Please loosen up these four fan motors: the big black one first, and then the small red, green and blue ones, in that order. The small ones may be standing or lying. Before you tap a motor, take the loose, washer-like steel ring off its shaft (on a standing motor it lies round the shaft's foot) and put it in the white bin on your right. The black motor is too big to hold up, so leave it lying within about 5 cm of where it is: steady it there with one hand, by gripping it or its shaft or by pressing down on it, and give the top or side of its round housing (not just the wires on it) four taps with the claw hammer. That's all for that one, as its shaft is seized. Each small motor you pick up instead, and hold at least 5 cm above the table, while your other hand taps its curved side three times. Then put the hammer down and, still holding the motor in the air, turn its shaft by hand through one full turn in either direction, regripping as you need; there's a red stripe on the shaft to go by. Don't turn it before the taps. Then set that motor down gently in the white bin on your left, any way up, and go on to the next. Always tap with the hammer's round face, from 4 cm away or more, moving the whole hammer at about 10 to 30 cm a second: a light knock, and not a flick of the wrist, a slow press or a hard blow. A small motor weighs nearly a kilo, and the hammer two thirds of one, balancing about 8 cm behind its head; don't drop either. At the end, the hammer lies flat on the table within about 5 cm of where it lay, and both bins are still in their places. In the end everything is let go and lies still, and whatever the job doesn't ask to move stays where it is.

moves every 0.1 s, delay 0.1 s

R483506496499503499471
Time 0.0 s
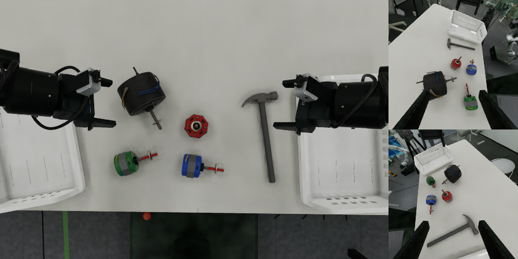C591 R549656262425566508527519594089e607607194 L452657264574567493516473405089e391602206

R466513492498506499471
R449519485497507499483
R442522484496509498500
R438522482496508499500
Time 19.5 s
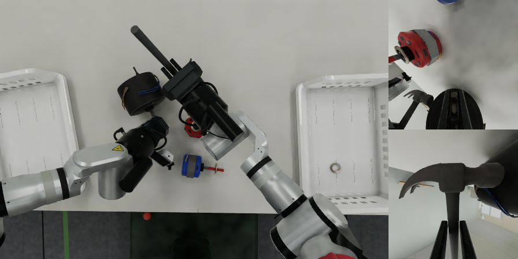C591 R483682294439531573425509434020e555633200 L473707255531584545424550459008e405615210

R508498507
R480503482
R463507466
R464508465
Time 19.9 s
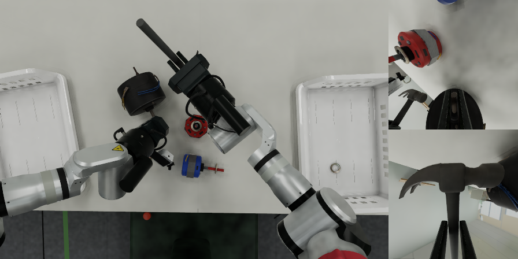C591 R484681295440531573426513434020e557632203 L473707255531584545424550459008e405615210

R493503492
R520498517
R534496530
R537494534
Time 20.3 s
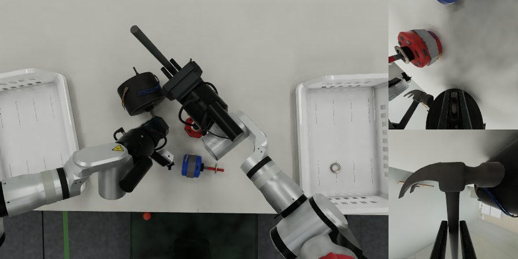C591 R483681294439531573425509434020e555633200 L473707255531584545424550459008e405615210

R508498507
R481502482e490511483
R463507466e478517470
R464509465
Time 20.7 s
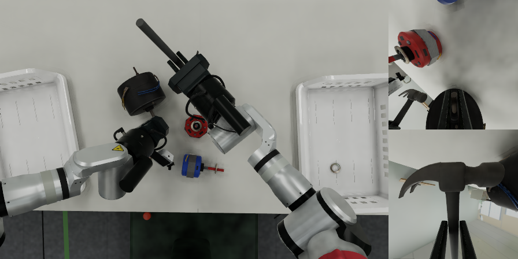C591 R484681295440531573426513434020e558632203 L473707255531584545424550459008e405615210

R493503492
R520498517
R534495530
R537493534e528474540
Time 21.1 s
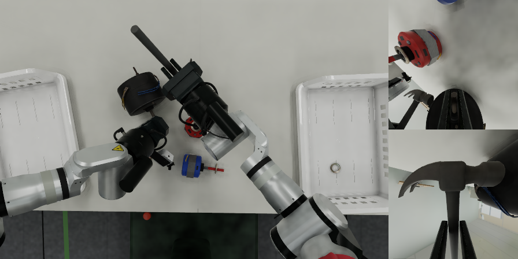C591 R483682294439531573425509434020e556632201 L473707255531584545424550459008e405615210

R522496520e517481527
R512499511e509489514
R505500505
R501500500
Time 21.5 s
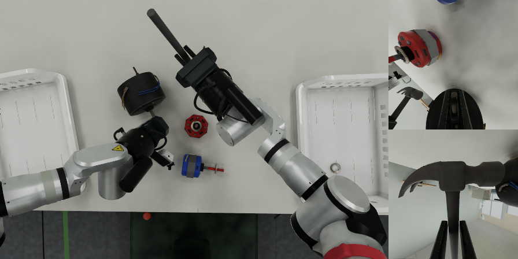C591 R491680300439531573426511434020e562627210 L473707255531584545424550459008e405615210

hold
hold
R502502500
R502502500
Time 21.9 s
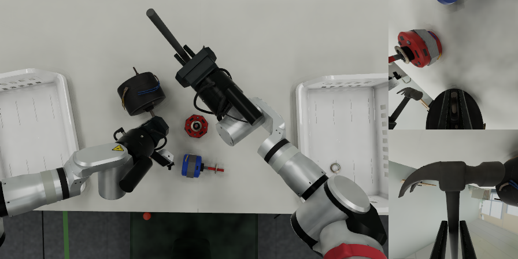C591 R491680300439531573426511434020e562627210 L473707255531584545424550459008e405615210

hold
hold
hold
R504499497501498495490 L499500500500500500534
R508497494502497491490 L499500500500500500534
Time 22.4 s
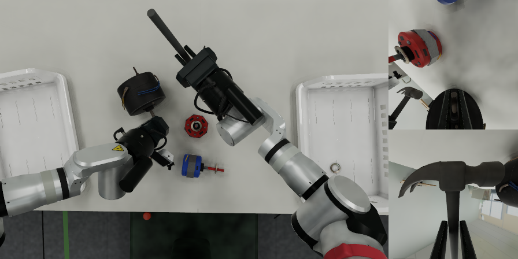C591 R491680300439532573427513433020e563627209 L473707255531584545424550459012e404615210

R512495493502497489490 L495486492500499500540
R514496491501496487490 L490472484500499500540
R517495486502493483490 L486470481496487493540
R521493483503490479490 L482473482492475487525
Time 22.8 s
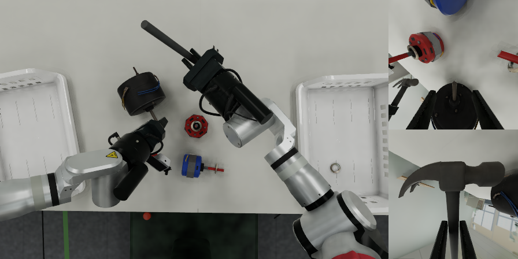C591 R496679297442542569436529429020e567630202 L470700252530583546427551455072e400612208

R529493480504486473490 L483484486490469485509
R534492478505483469490e534491496 L485493491489467484500
R536494476504480468490e536484503 L487497493488466483500
R536495475502479470490 L486497493488466484500
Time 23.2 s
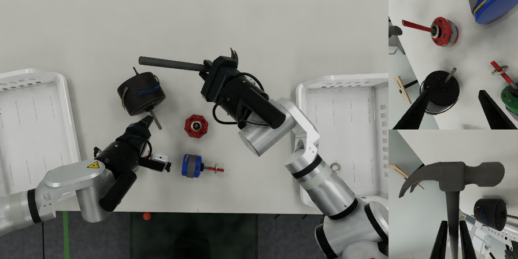C591 R507677287449562559471552420020e579628199 L464694248528584547468554422088e393611199

R538498475502476470490 L484497494487467484500
R539499476501474471490 L483498494485467484500
R540505476500473472490 L482501496485467485500
R540507476499472474490 L483503496486467485500e497503482
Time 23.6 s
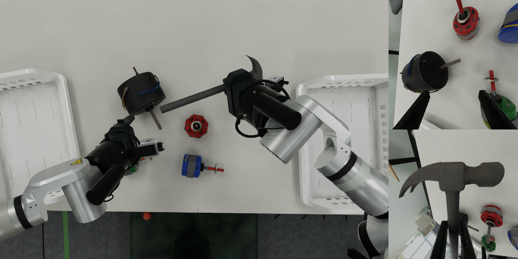C591 R522677275461582542525554419020e592617203 L457693246525587542522537410088e390611192

R538512477498470476490 L482507496485467485500e498504481
R536515479497469477490e509483507 L483510496485467484500
R535518480497469479490e504489506 L486509497488473488500
R532521480496469481490 L488507497490479491500
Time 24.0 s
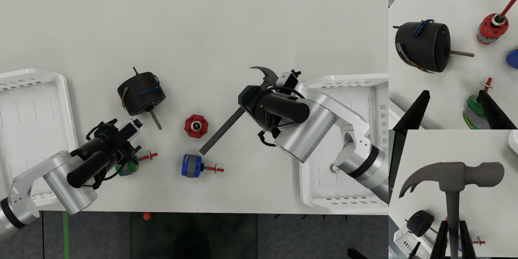C591 R536683265476594525574534442020e598608208 L450696245526590535567509427088e389612186

R532524481495468482490 L495503498495489495500
R530525482494467483490 L498501499499497499500
R529530482492468485490
R527535483491468486490
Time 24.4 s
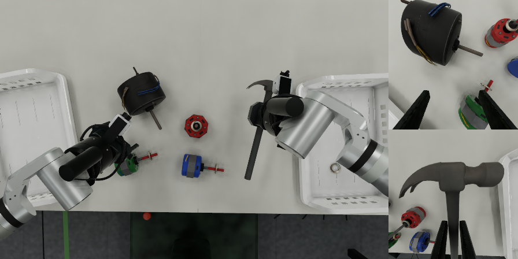C591 R549693256492599509598510485020e597606211 L448697244526591533577501437088e389612185

R518542488494478491490
R509546492496488495490
R503539494497495498490
R501531494
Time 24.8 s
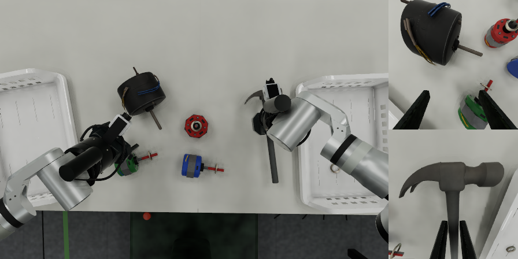C591 R555710253501600501599499513020e591610213 L448697244526591533577500437088e389612185

R500522497
R501518496
R501510496499500499531
R501504496499500499531
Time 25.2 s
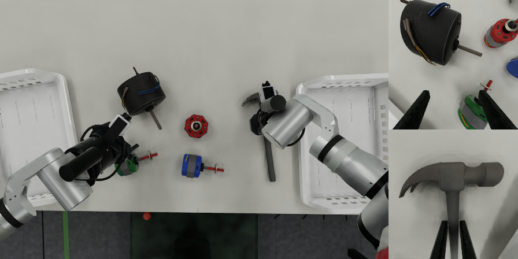C591 R555718253501600500599499513022e586615213 L448697244526591533577500437088e389612185

R501502496499500499524
R501502496499500499506
R501502496
R502502496
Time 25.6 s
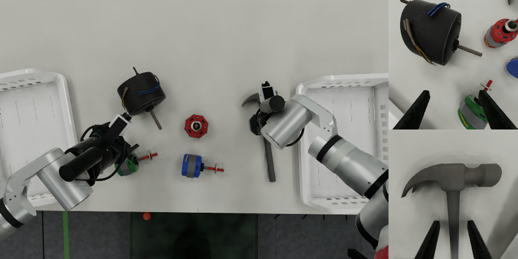C591 R555718253502600500599498513049e585615213 L448697244526591533577500437088e389612185

R502501497
R501501498
R501501498
hold
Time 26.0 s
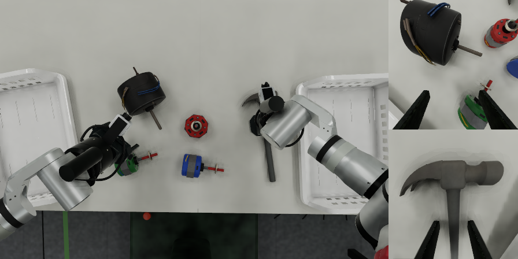C591 R555718252502600500599498514049e585615213 L448697244526591533577500437088e389612185

hold
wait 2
R500484500
R500467500
R494455503502502500500
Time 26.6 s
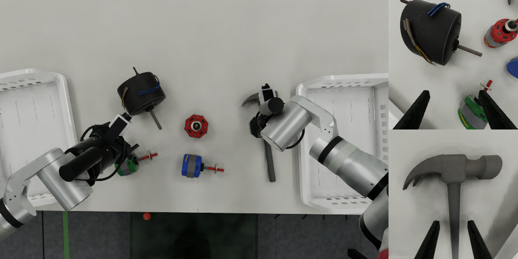C591 R555715250503600498599498513049e587614213 L448697244526591533577500437088e389612185

R488451503503505499500
R467458499505510497490
R451467496508514496490
R438471492511517497494
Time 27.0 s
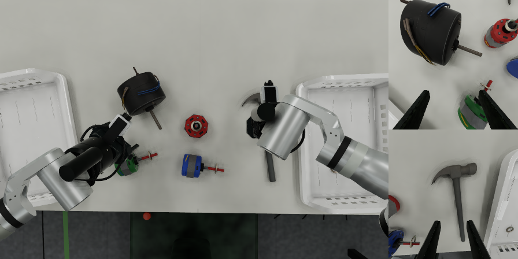C591 R547698250508600503600492499043e590609215 L448697244526591533577500437088e389612185

R438471491512520496500
R436471491515522497500
R436470492518524498500e442519506
R434477492518522499500
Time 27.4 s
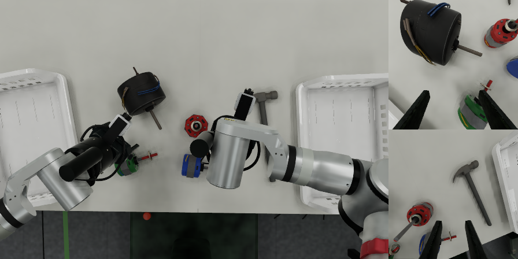C591 R525686247520596518592488462040e573614219 L448697244526591533577500437088e389612185

R431485493518519499500
R442492495514513499500
R452496496510508500500e447492501
R475498499505504500500e471490504
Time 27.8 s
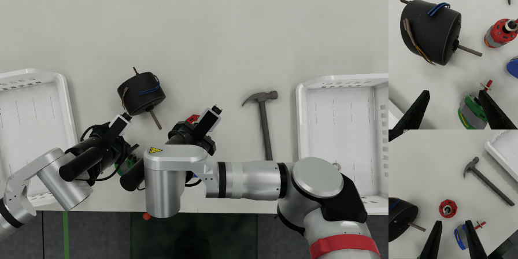C591 R503681246528590533579497439040e550620219 L448697244526591533577500437088e389612185

R490497503
R499499502
hold
hold
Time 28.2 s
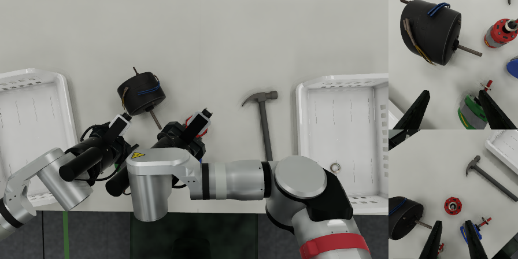C591 R497681246530589535577499436040e543617220 L448697244526591533577500437088e389612185

hold
R502511506
R505523510
R510527511
R511527510e502498502
R510524509e501497503
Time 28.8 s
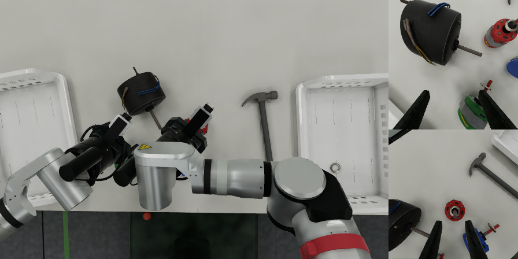C591 R499689249529589535577500437040e543618219 L448697244526591533577500437088e389612185

R509519512
R506511507501500500460
R502504501501500500460
R501501499500500500475
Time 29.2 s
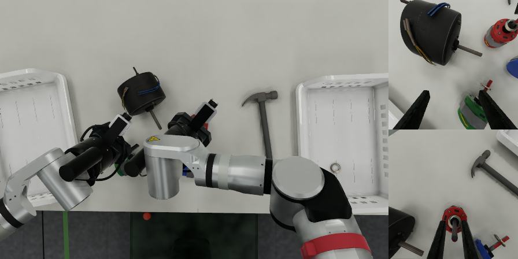C591 R502696253530588536577500437017e543618220 L448697244526591533577500437088e389612185

R500501499500501500493
R500501499500501500493
R500500499500500500493
hold
R503498502496500503493
R505496506492500506493
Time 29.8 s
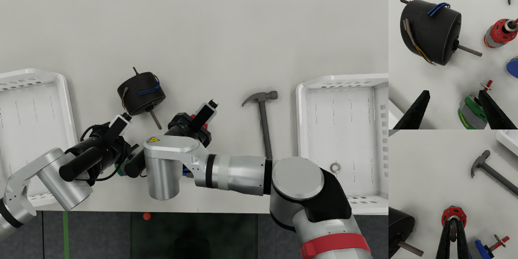C591 R502696252530588537577500437008e543618219 L448697244526591533577500437088e389612185

R509496512487501510492
R511496515484501513492
R515497519483499515493
R517498520483496517493
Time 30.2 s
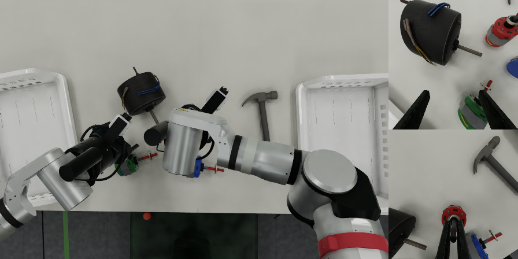C591 R505695256514598516578499438008e554615223 L448697244526591533577500437088e389612185

R521501523487497515492
R522504524491497512492
R521508524498498509492
R522512524504499506493
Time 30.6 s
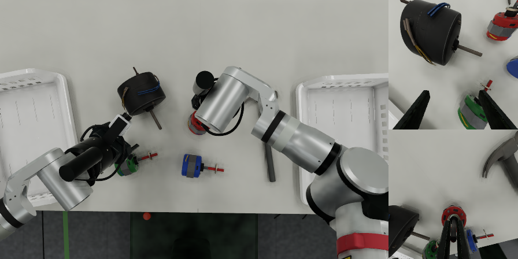C591 R511696263491600499583507444008e563613224 L448697244526591533577500437088e389612185

R524518521507500504492
R525521518507502504492
R522524514509504503493
R520527511511506502493
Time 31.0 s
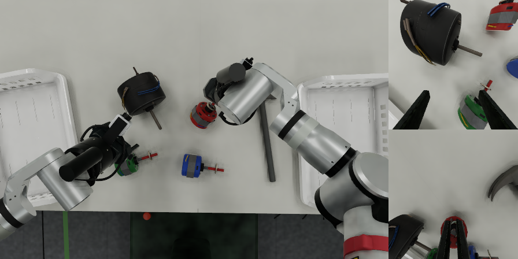C591 R518702273482598511581521445008e568614221 L448697244526591533577500437088e389612185

R516525507509507499492
R512523503505508496492
R505517501504505496492
R500513500503503497492
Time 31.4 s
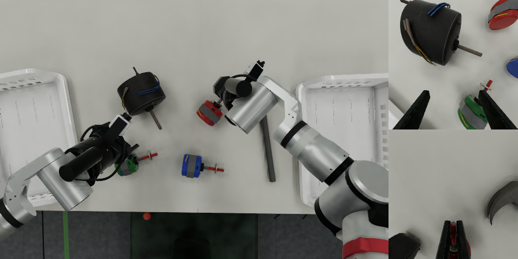C591 R524711277487596525575526440008e569618218 L448697244526591533577500437088e389612185

R500508498501502499532
R499504496500500500532
R499501498500500500524
R499500500500500500505
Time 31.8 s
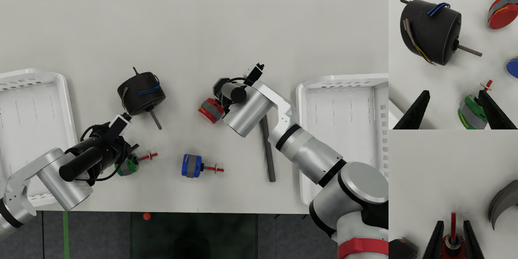C591 R524713277489596527574526438036e567620217 L448697244526591533577500437088e389612185

hold
hold
hold
hold
R504482498501496503517 L514492504501500500500
